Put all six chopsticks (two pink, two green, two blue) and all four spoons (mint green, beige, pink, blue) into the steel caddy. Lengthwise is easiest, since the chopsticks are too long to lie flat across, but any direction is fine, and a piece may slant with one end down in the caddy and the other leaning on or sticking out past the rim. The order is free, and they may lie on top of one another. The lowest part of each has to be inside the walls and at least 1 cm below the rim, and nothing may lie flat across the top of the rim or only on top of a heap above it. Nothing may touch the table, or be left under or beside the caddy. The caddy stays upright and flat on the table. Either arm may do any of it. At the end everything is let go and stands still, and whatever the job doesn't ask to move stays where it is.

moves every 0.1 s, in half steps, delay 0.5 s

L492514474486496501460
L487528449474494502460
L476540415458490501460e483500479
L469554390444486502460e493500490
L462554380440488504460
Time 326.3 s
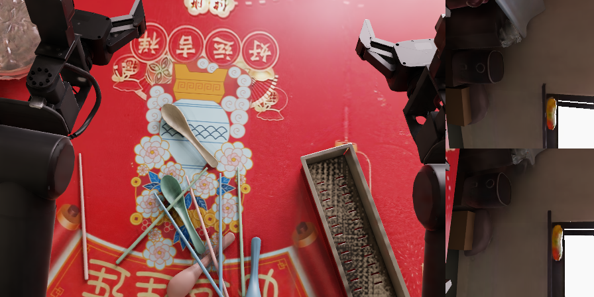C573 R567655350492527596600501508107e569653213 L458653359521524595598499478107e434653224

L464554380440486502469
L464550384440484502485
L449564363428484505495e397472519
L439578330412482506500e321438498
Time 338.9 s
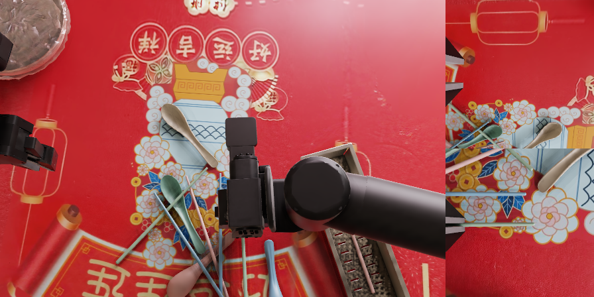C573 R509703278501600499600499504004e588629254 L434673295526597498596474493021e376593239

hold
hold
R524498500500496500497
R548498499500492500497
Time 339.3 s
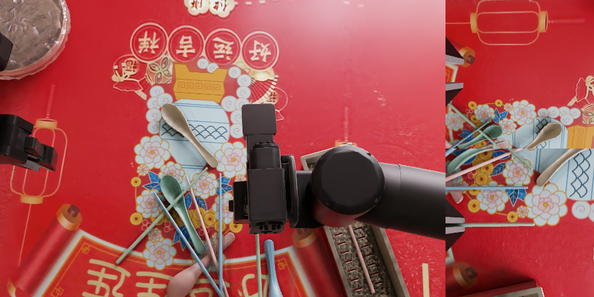C573 R515691278500600500600500503004e595622256 L434673295526597498596474493021e376593239

R590498500502486500497
R614498499502480500497e582432473
R631498503502480498497e582426465
R631496503504478498497
R602516501502484500497
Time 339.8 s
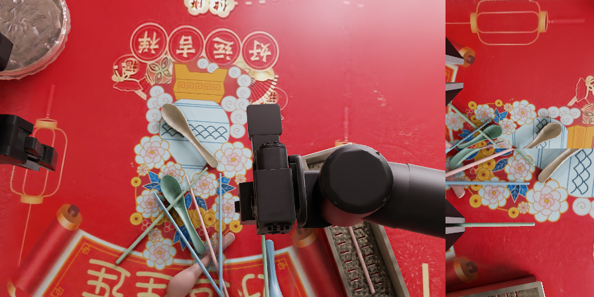C573 R518691278500600500600500506004e599620255 L434673295526597498596474493021e376593239

R576534499500490500497
R540554499
R518568497
R500560494
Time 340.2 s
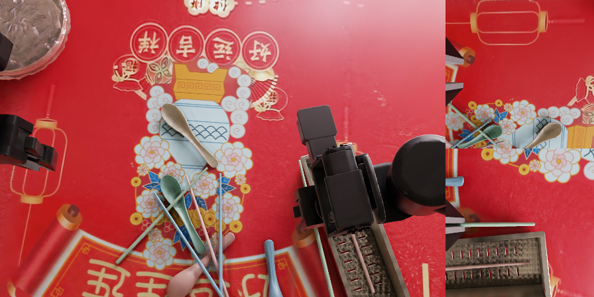C573 R541691278500600501598500521004e612609249 L434673295526597498596474493021e376593239

R500548494
R500524498
R502508496
hold
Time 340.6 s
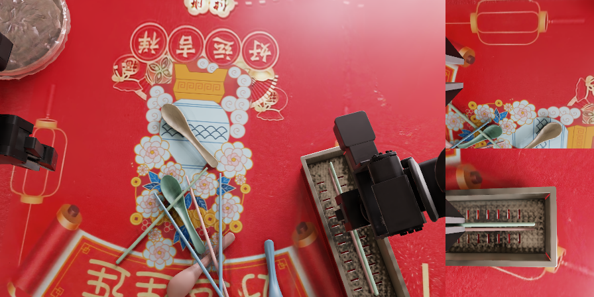C573 R554699279499600502596500527004e618606244 L434673295526597498596474493021e376593239

hold
R500500500500498500514
R500500500500498500513
R500472500500500500510
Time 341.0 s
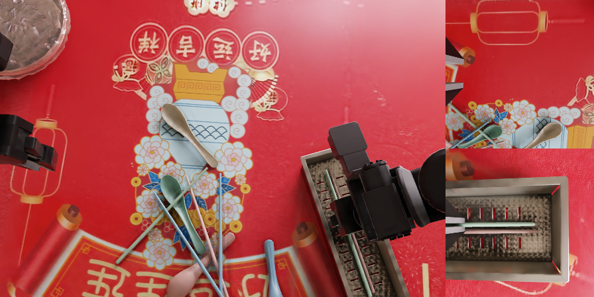C573 R554706278500600501596500527004e616609244 L434673295526597498596474493021e376593239

R500444500
R460430499506494502507
R419428493510488503507
R378456480513482509505
R364486477515480509500
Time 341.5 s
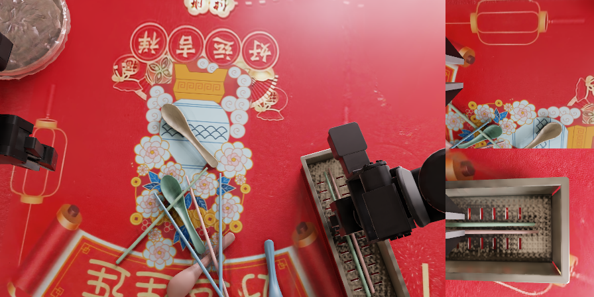C573 R554706277500600501596500527014e616609244 L434673295526597498596474493021e376593239

R357500465513478509500
R357500463513478509500
R359500465512480507500
R357500465512480507500
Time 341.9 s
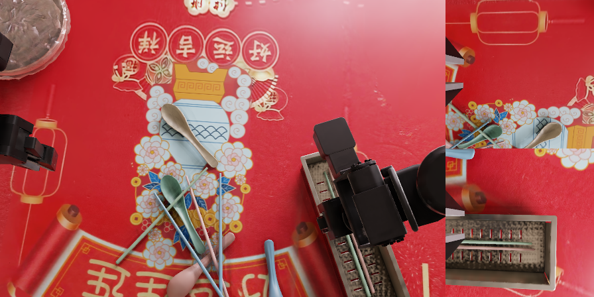C573 R544694276499600505595500532021e615608246 L434673295526597498596474493021e376593239

R372508470511482507500
R386516473510484505500
R429526483506490502500
R463532486502494502500
